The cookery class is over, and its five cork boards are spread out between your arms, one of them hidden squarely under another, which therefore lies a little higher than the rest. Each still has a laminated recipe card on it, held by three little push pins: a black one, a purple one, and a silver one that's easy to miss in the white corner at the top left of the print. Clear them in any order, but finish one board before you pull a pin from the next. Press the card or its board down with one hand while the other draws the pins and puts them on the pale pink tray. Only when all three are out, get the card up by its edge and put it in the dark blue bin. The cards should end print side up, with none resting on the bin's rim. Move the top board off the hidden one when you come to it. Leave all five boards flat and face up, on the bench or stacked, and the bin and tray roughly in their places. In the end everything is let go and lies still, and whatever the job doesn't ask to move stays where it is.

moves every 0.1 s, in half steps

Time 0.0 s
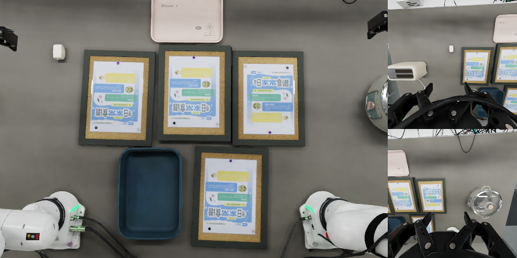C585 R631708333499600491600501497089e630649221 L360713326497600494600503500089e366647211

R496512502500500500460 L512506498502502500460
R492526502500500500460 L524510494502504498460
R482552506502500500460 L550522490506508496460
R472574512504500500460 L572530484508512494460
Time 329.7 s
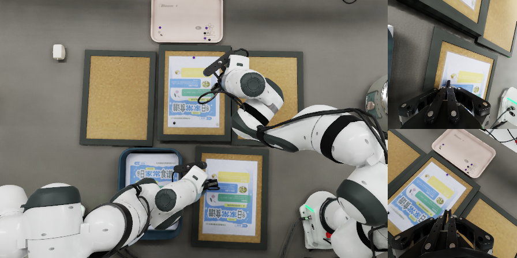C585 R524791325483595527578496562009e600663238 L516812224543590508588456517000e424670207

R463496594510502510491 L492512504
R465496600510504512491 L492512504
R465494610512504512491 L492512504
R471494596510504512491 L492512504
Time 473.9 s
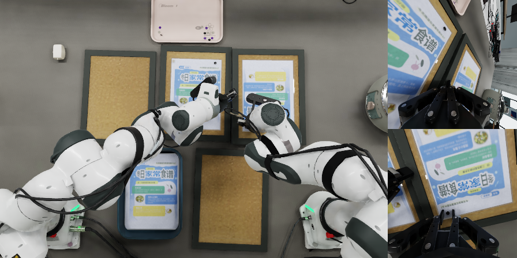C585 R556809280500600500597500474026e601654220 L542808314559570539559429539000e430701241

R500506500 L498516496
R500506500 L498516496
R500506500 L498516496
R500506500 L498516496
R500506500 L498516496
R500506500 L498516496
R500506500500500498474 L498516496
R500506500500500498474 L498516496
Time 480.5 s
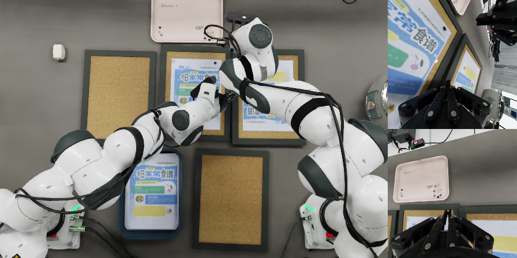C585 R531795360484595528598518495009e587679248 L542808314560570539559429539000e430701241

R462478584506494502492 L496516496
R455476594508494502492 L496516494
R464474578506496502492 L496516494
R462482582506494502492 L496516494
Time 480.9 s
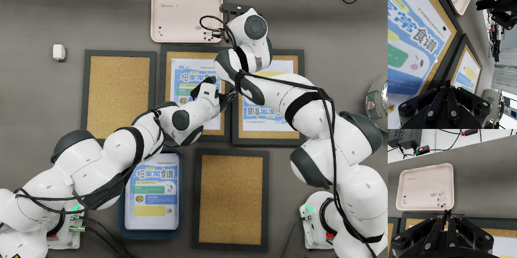C585 R526796372482593531598519498009e585688254 L542808314560570539559429539000e430701241

R460486586508494502492 L496516494
R455488596510492504492 L496516494
R464484580508494502492 L496516496
R466502572508494502492 L496516494
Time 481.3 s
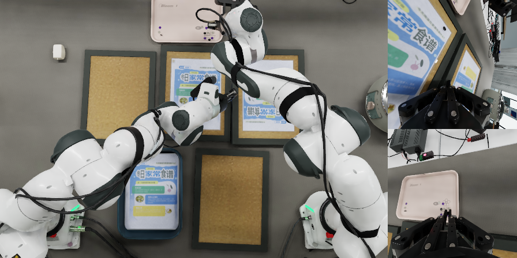C585 R522799382480592534598521501009e584699259 L542808314560570539559429539000e430701241

R470512564508494502492 L496516496
R472510552506494500492 L496516496
R476510544506496500492 L496516496
R478506536504496500492 L496516494
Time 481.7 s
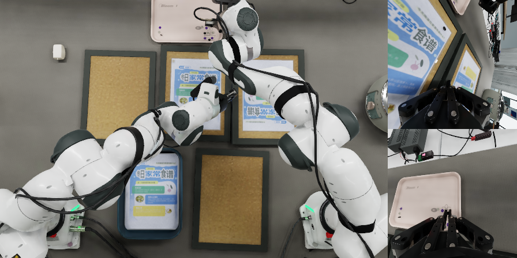C585 R520806387479591536598522502009e584709263 L542808314560570539559429539000e430701241

R482492526 L496516496
R484488520 L496516496
R486484518 L496516494
R488482516 L496516496
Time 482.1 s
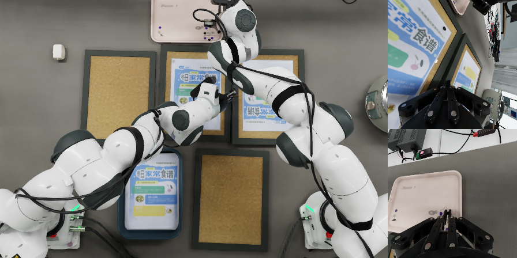C585 R519811389478590537597522503009e584716265 L542808314560570539559429539000e430701241

R488482514 L496516496
R490482512 L496516494
R490482510 L496516496
R490482510 L496516494
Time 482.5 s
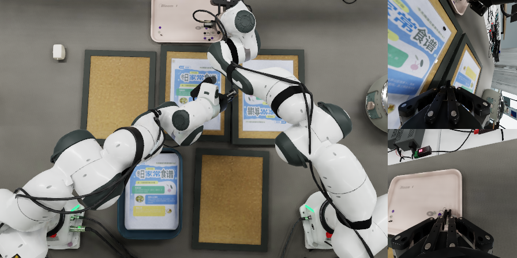C585 R519813389478590537597522503009e584718265 L542808314560570539559429539000e430701241

R490482510 L496516494
R490482508 L496516494
R492482508 L496516496
R492482506 L496516494
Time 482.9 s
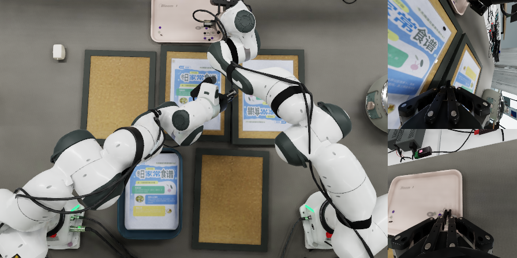C585 R518813390478590537597523503009e584719265 L542808314560570539559429539000e430701241

R492482506 L496516496
R492482506 L496516494
R492482506 L496516496
R494482506 L496516496
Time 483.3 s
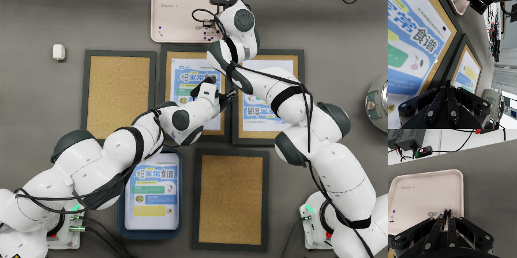C585 R517813390478590536597523504009e584720265 L542808314560570539559429539000e430701241

R498484506 L496516494
R502486504 L496516494
R506492502 L496516494
R508496500 L496516494
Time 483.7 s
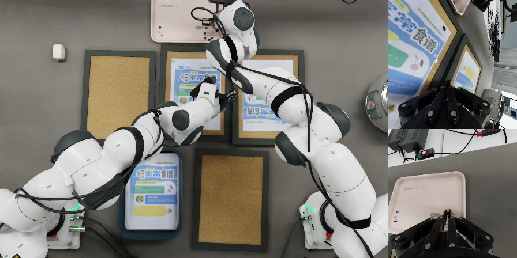C585 R517811391477590537597523504009e584720265 L542808314560570539559429539000e430701241

R508498500 L496516496
R508498500 L496516494
R506498498 L496516494
R504498498 L496516496
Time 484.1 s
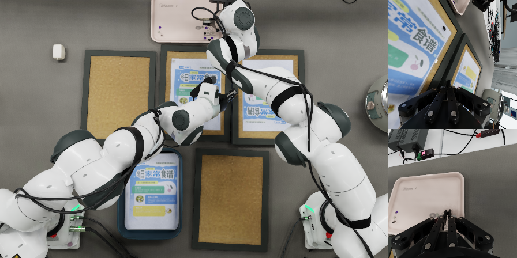C585 R517811391478590537597522505009e584720265 L542808314560570539559429538000e430701241

R502498496 L496516494
R502498496 L496516494
R502498496 L496516494
R502498496 L496516496
R502500496 L496516496
R500500496 L496516494
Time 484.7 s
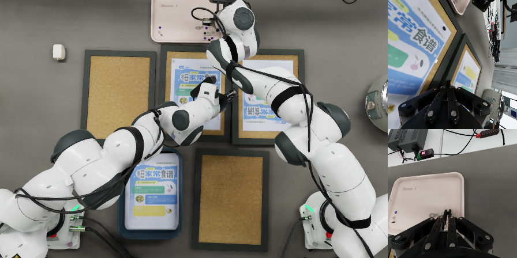C585 R517811391478590537597522504009e584720265 L542808314560570539559429538000e430701241

R500498496 L496516496
R500498496 L496516496
L496516496
L496516496
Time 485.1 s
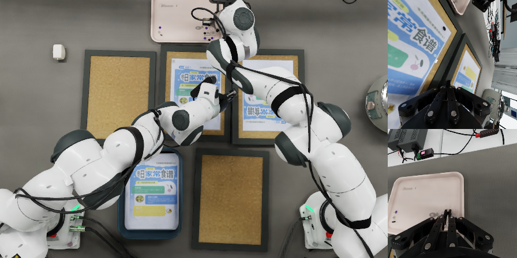C585 R517811391478590537597522504009e584719265 L542808314560570539559429538000e430701241

L496516494
L496516494
L496516494
L496516496
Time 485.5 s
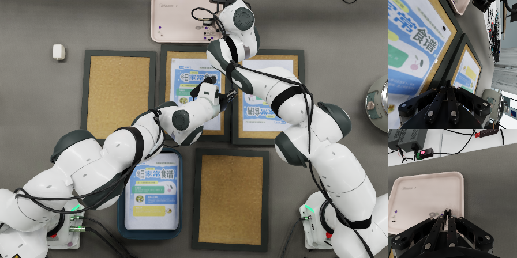C585 R518811390478590537598522504009e584719265 L542808314560570539559429538000e430701241

R500500502502500500518 L496516494
R498500502502500500518 L496516496
R498500502502500500518 L496516494
R498500502502500500507 L496516494
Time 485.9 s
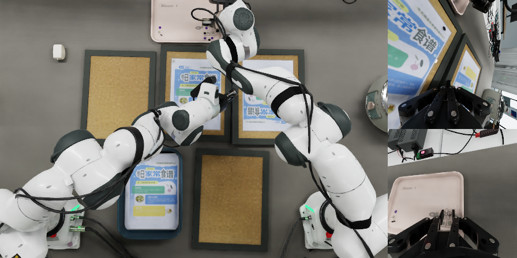C585 R518811390479590537598521504027e584719265 L542808314560570539559429538000e430701241

L496516496
L496516496
L496516494
L496516494
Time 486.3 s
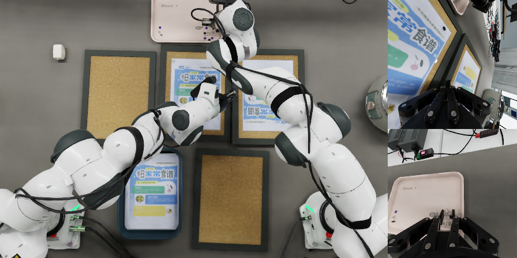C585 R518811390479590537598521504027e584719265 L542808314560570539559429538000e430701241

L496516496
L496516494
L496516494
L496516494
L496516496
R500486500 L496516494
R500472500 L496516494
R504448496500500500529 L496516494
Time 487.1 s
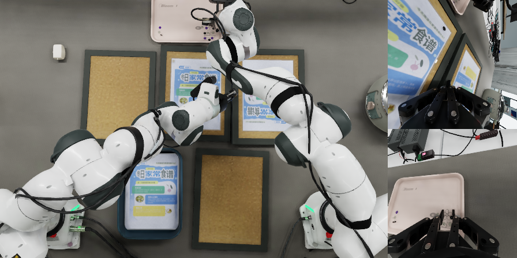C585 R517809391478590538598522504027e584718265 L542808314560570539559429538000e430701241

R508426490498500500529 L496516496
R528432464494500498528 L496516494
R546446440490500496514 L496516494
R560462420488500496500 L496516494
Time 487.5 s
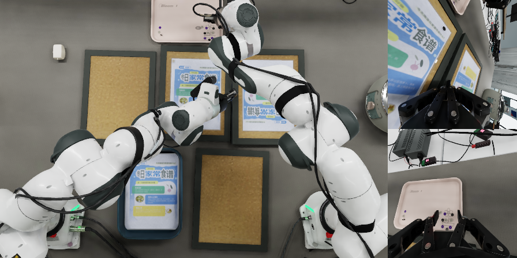C585 R520800389479590538598522502056e584708263 L542808314560570539559429538000e430701241

R570478408488500494500 L496516496
R573488400488498494500 L496516494
R573492398488496494500 L496516494
R556492416492496496500 L496516496
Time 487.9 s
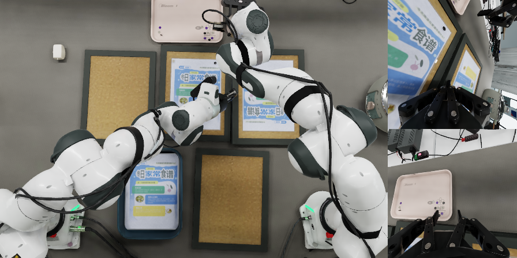C585 R530799378482592534598519499056e586693258 L542808314560570539559429538000e430701241

R556492418492496498500 L496510496
R556492418492496498500 L496502494
R560492412492496498500 L496496494
R548490426492494498500 L496494494
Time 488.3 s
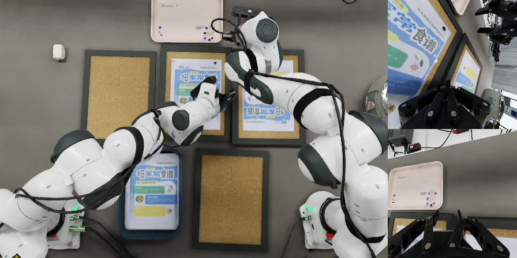C585 R539799368484594530598517497056e589683253 L542808314560570539559429538000e430701241

R548488424492494498500 L496480494
R550488424492496498500 L498466492
R556488420492496498500 L498452492
R546488432494496500500 L498450490
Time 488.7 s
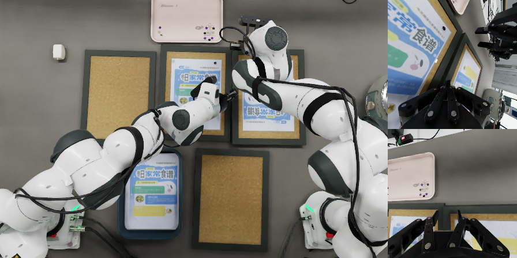C585 R547800358486595526599515496056e593675249 L542808313559571538560430538000e430701241

R546486430494496500500 L502442476498504504540
R548486428494496500500 L508438462498508506540
R554486422494496498500 L512436448498514506540
R544486436496494498500 L508440452498510506537
